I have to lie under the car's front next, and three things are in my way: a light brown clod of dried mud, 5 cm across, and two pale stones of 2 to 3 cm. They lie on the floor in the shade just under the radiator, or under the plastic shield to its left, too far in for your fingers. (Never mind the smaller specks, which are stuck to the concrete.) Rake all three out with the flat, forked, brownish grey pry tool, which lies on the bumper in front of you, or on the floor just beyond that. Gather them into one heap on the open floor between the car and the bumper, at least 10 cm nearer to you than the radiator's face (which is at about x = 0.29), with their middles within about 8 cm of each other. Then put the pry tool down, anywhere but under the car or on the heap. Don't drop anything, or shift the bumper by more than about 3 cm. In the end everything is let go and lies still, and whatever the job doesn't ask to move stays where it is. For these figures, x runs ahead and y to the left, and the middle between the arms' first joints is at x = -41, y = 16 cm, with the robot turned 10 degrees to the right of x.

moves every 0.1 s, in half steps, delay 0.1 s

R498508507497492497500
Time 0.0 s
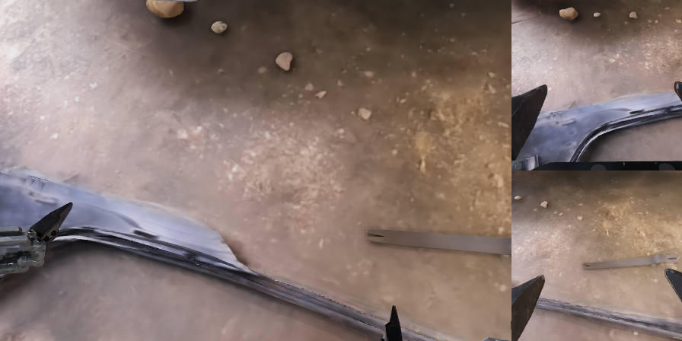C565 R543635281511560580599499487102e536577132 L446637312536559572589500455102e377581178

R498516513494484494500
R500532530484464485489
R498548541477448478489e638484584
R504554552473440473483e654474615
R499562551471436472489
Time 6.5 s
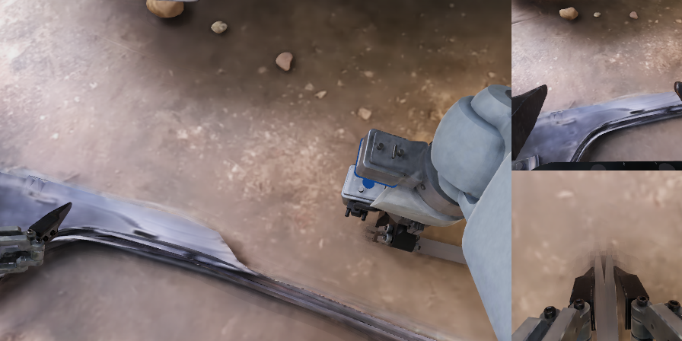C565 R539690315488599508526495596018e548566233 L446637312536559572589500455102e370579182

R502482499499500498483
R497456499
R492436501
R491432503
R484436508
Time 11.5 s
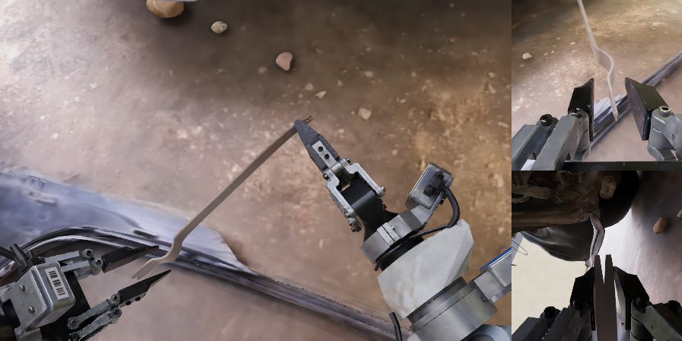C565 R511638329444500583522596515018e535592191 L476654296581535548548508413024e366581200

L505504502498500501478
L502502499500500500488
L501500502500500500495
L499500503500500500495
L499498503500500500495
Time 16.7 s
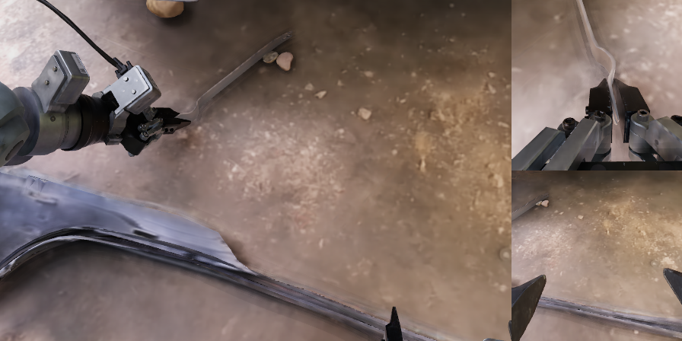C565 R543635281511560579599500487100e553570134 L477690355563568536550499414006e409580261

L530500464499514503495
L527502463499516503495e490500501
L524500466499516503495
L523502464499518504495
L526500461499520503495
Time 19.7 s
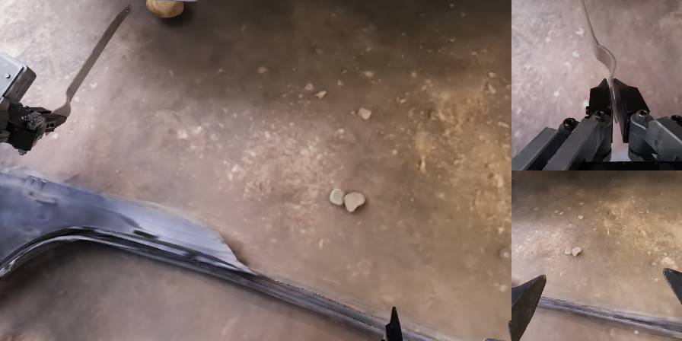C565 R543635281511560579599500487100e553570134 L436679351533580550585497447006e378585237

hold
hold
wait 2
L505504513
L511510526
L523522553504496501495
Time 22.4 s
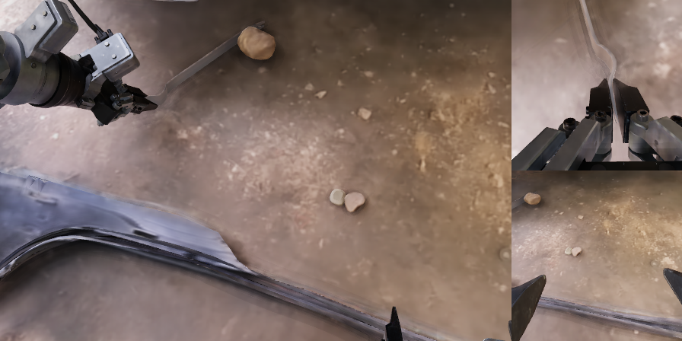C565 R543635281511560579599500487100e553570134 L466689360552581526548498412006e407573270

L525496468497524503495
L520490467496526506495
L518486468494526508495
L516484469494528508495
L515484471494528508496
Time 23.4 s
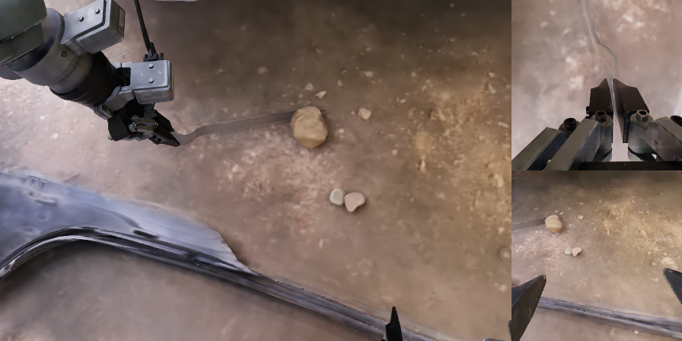C565 R543635281511560579599500487100e553570134 L475684343547588496505493400005e410569275

L510502452499522503496
L509502448501518504496
L508504440501514504496
L507502449499512503496
L508500463498510501496
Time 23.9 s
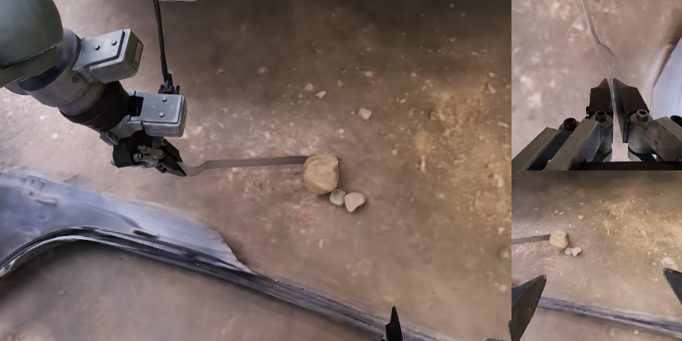C565 R543635281511560579599500487100e553570134 L477684330544589489490493401005e404570273

L497492491
L487488505
L482486515
L483482519
L490486514
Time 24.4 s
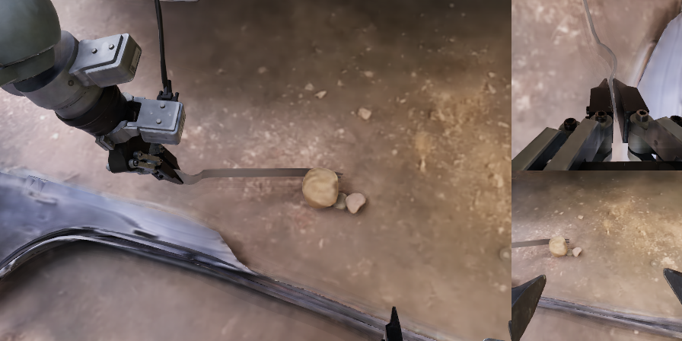C565 R543635281511560579599500487100e553570134 L475682330543589487488492401005e401570273

L496492508
L503496501
L501496502
hold
hold
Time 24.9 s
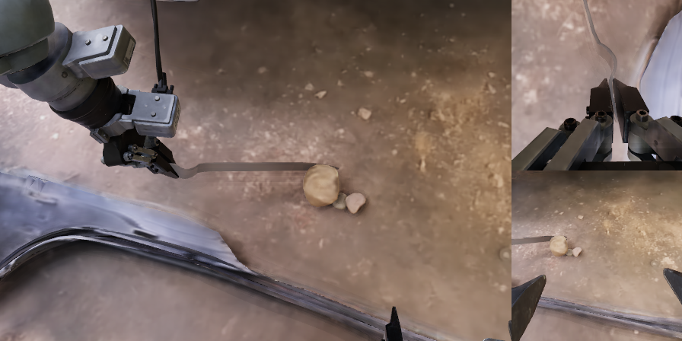C565 R543635281511560579599500487100e553570134 L475681331543589488488492401005e401570273

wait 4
L510508503504504501496
L518518504507510502496
L518520491507510502496
L508518476503508503496
L497514469
L498512465
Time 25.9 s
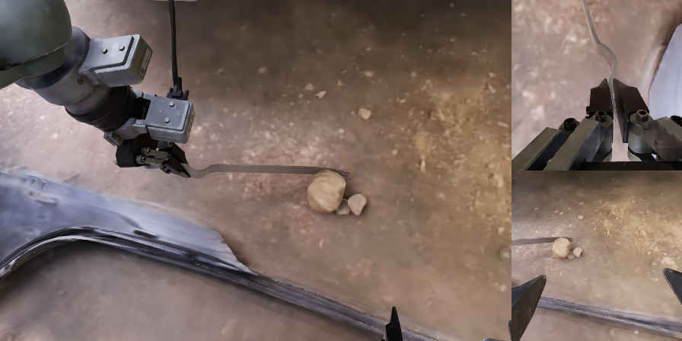C565 R543635281511560579599500487100e553570134 L478682331543590490482497402005e403570273

L498508477
L500508487
L497506492
L497506492
L497506492
L495508493
L496506495
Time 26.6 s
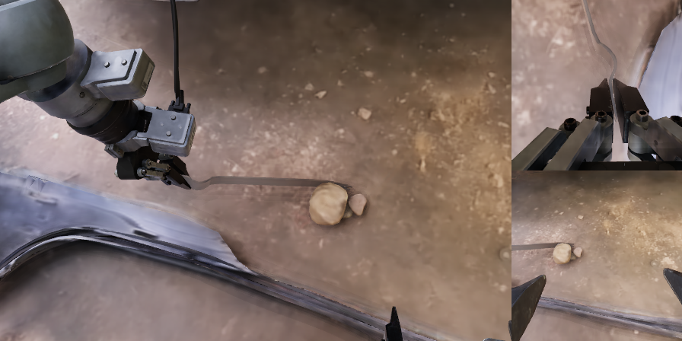C565 R543635281511560579599500487100e553570134 L478683328542590489481497402005e401571272

L497504497
hold
hold
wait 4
L493500509502500499496
L485502516506500498496
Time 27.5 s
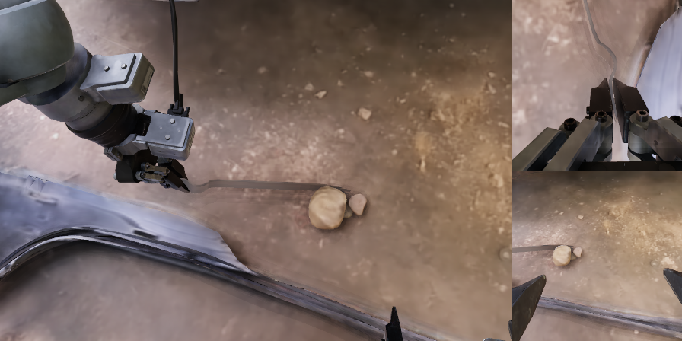C565 R543635281511560579599500487100e553570134 L478684327542590489481497402005e401571272

L469504532509500495496
L457504541511500494496
L441508549514498491496
L430510548515498488496
L415516547516496486496
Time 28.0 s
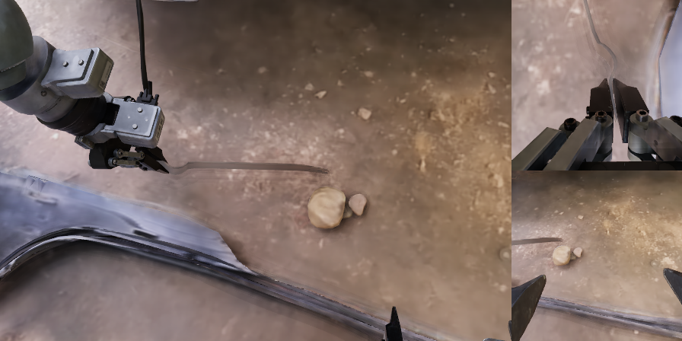C565 R543635281511560579599500487100e553570134 L467686336548588497480508402005e396571271

L411516549518496485496
L422520538513496489496
L438522529510496492496
L465518521505498496496
L476514517
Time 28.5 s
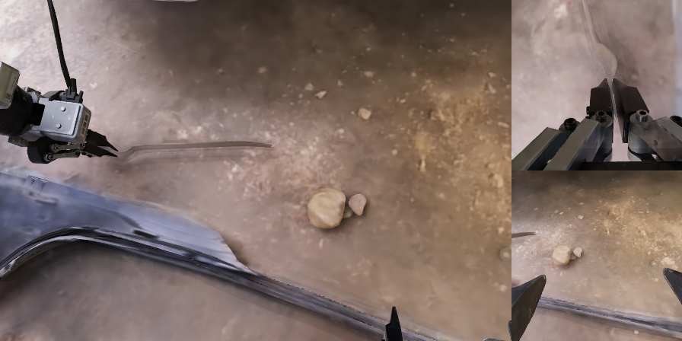C565 R543635281511560579599500487100e553570134 L451691343556583507483520403005e393571270

L490504514
L493500509
L496498506
L496498506
L496498506
L495498504
L497500503
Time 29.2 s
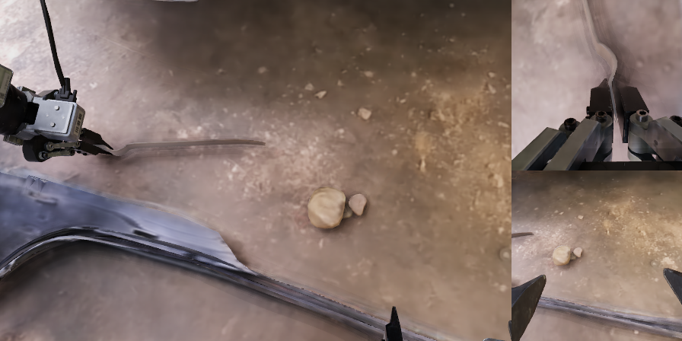C565 R543635281511560579599500487100e553570134 L450691345556583507483520404005e396570271

hold
L506498500
hold
hold
hold
L502498499499500498532
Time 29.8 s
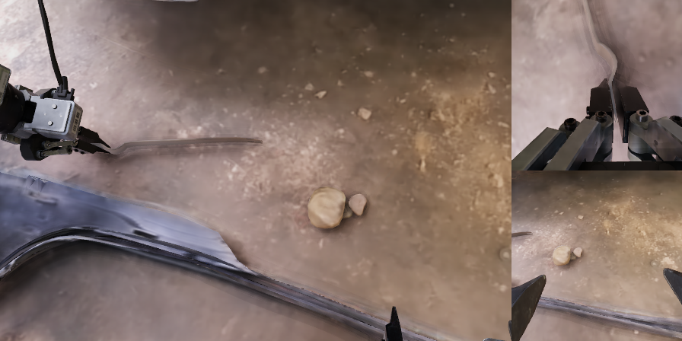C565 R543635281511560579599500487100e553570134 L449691345556583508483520404005e396570271

L500498500499500498532
L498500501500500500526
L496502495499500503509
L491492493
L487482492
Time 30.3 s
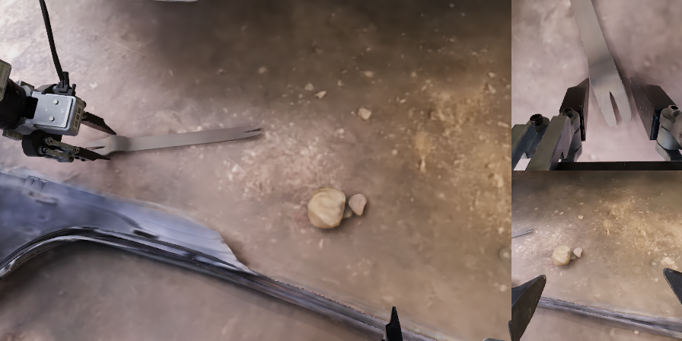C565 R543635281511560579599500487100e553570134 L450690345556583507483520403035e392569271

L480452497
L482426498
L476412487503502497510
L478408474502502495510
L484430474501502497512
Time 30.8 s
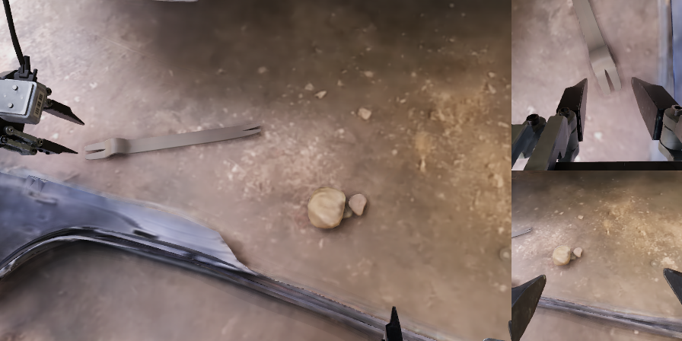C565 R543635281511560579599500487100e553570134 L441677343555583508484519403041e376566266

L495450480501502497507
L507472489
L499490498
L503496503
L503496503
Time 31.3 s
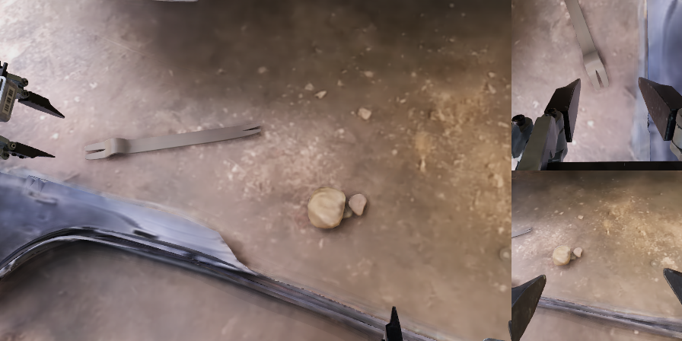C565 R543635281511560579599500487100e553570134 L439670339556583507483520403050e365563262

L503496503
L501496504
L501496504
L501496502
hold
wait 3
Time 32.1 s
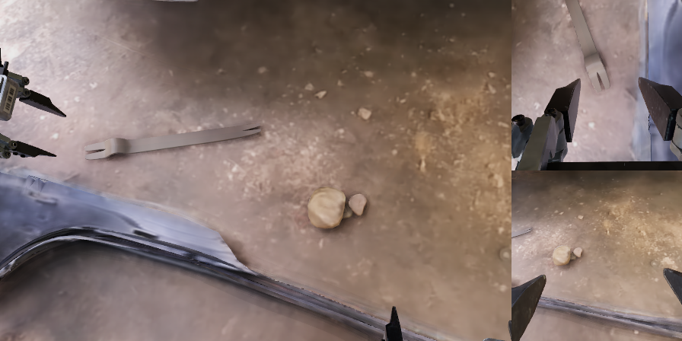C565 R543635281511560579599500487100e553570134 L440669339556582507483520403050e365563262

hold
hold
hold
hold
hold
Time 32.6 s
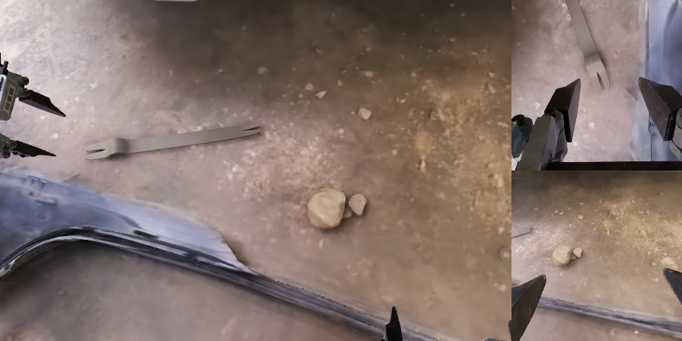C565 R543635281511560579599500487100e553570134 L439669340556582507483520403050e365563262

hold
hold
hold
hold
hold
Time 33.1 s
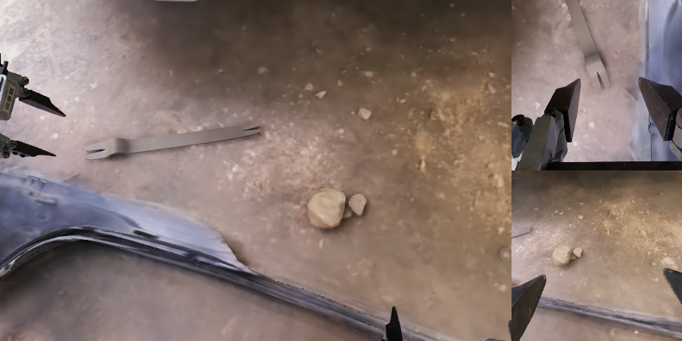C565 R543635281511560579599500487100e553570134 L439669340556582507483520403050e365563262

done
